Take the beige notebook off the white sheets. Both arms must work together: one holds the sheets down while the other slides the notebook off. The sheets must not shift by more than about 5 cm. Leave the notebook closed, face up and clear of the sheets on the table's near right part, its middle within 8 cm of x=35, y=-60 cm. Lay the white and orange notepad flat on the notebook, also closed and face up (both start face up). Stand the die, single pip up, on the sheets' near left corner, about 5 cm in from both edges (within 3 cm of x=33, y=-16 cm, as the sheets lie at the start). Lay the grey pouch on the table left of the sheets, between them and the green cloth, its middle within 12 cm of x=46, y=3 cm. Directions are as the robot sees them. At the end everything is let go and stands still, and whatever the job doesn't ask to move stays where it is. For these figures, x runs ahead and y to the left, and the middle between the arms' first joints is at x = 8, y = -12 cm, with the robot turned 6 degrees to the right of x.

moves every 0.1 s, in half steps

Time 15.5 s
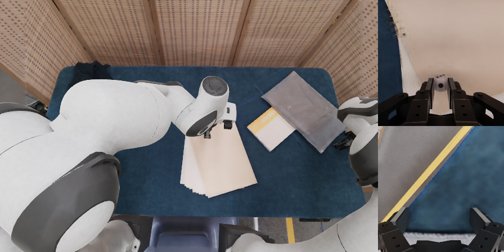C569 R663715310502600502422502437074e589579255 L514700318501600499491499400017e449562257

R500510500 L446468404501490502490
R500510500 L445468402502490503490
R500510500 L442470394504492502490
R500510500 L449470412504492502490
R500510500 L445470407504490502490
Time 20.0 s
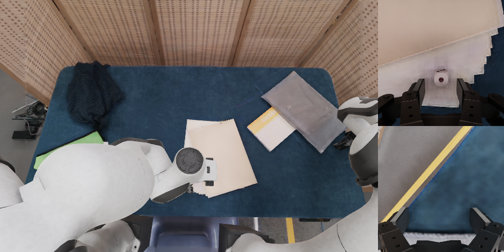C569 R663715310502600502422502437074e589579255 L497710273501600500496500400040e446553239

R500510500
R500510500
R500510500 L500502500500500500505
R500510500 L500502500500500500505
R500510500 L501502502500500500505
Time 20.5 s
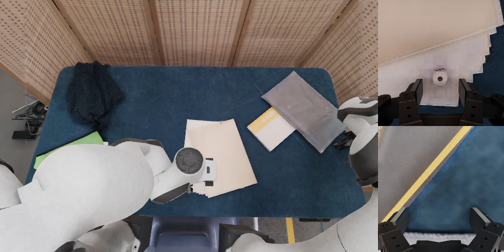C569 R663715310502600502422502437074e589579255 L497710273501600500495500400045e446553238

R500510500 L500502500
R500510500
R500510500
R500510500
R500510500
R500510500
R500510500
R500510500 L501476502
R500510500 L501452502
R500510500 L501452502
R500510500 L499438503
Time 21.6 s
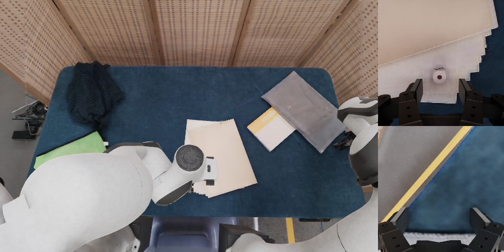C569 R663715310502600502422502437074e589579255 L497706273501600498496498400045e444552234

R500510500 L497438502
R500510500 L494440499
R500510500 L494456499
R500510500 L498462497
R500510500 L500468493
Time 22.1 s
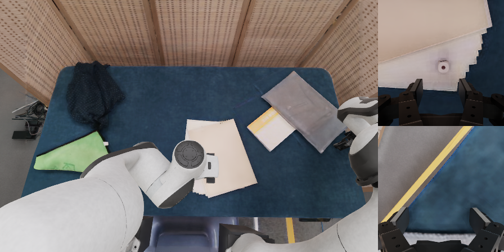C569 R663715310502600502422502437074e589579255 L496698274500600500496500400045e440549223

R500510500 L502470492
R500510500 L504472491
R500510500 L505472490
R500510500 L505472490
R500510500 L505472490
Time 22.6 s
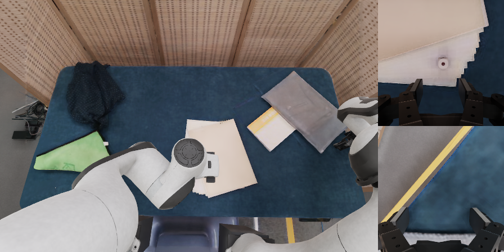C569 R663715310502600502422502437074e589579255 L496694274500600500496500400045e438549218

R500510500 L505476490
R500510500 L506480491
R500510500 L506486491
R500510500 L506490491
R500510500 L506494491
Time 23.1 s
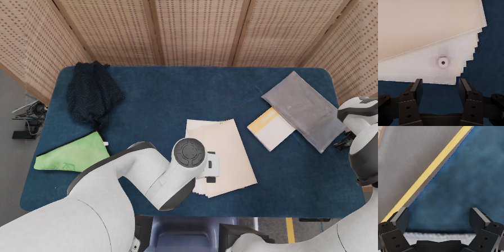C569 R663715310502600502422502437074e589579255 L496692274500600500496500400045e437548216

R500510500 L505494490
R500510500 L505494492
R500510500 L502494496
R500510500 L499496498
R500510500
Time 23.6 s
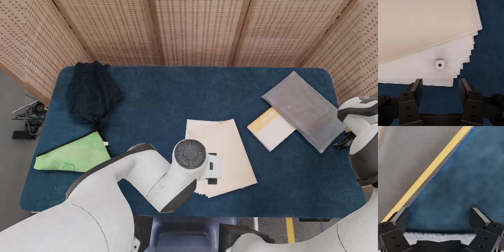C569 R663715310502600502422502437074e589579255 L497691272501600500495500400045e437548215

R500510500
R500510500
R500510500
R500510500
R500510500
R500504500 L505502530500500500496
R500496500 L508504561
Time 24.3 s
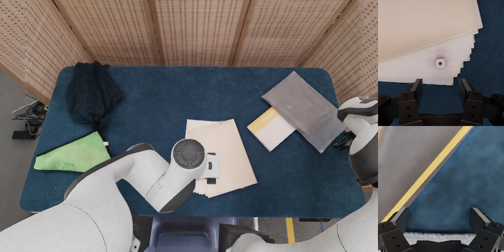C569 R663715310502600502422502437074e589579255 L496691273501600500496500400043e437548215

R500490500 L511504588
R498490501 L515510609499502503495
R498490504 L520518618497502502495
R494490506 L523526618495502503495
R494490509 L525530617494502502495
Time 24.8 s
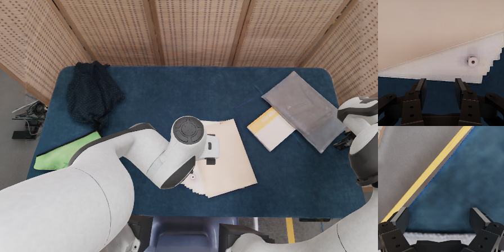C569 R663715310502600502422502437074e589579255 L497689289501600503496503400036e438549223

R492490510 L525532617494502502500
R490490511 L524530615494502502500
R489492512 L522528616495502503495
R487492513 L521528619497502502495
R487492513 L521528619
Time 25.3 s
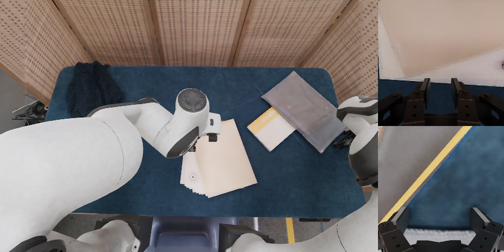C569 R662715311502600502423502437074e589579255 L500690307501600501496501400027e441552238

R489492512 L520530620497502502495
R489492512 L518530621
R490492511 L516532622
R490492514 L516532622
R489492516 L515534623
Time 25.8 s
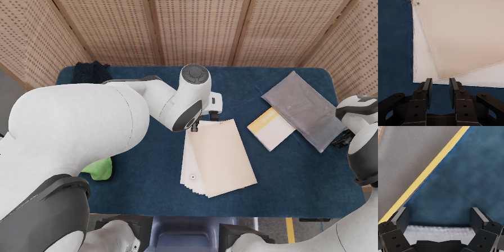C569 R662715312502600502423503436074e588579255 L502690325502600500496500400022e444557250

R487492520 L515534623
R486494523 L515534623499502503491
R486494526497502499500 L514534626499502503491
R485496529 L513534625499502503491
R486496530497500499500 L512534627499500503495
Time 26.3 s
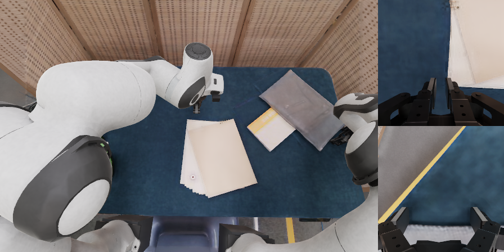C569 R661714315502600503424503435074e588579256 L505691343502600500495500400013e446564261

R500500500500500500500 L500500500500500500500
L500500500
R501500497 L495500482
R501500497 L495498492
R501500497 L492504498
